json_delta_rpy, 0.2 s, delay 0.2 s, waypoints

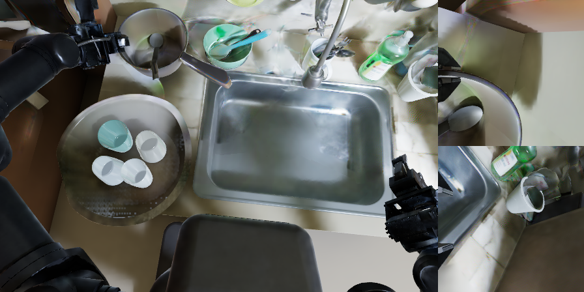R 331 -436 289, 69 -37 -62, -63 -73 -26, 54. L 648 374 216, 63 -13 -77, 10 -97 24, 7. Camera 138 31 985, 27 2 -96, 12 -99 2

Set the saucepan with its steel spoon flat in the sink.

{"right": {"position": {"x": 0.5, "y": 0.5, "z": -0.8}, "rotation": {"roll": 0.1, "pitch": 0.0, "yaw": -0.1}}, "left": {"position": {"x": -27.5, "y": -23.4, "z": 70.0}, "rotation": {"roll": -0.4, "pitch": 0.0, "yaw": 0.3}, "grip": 0.00}}
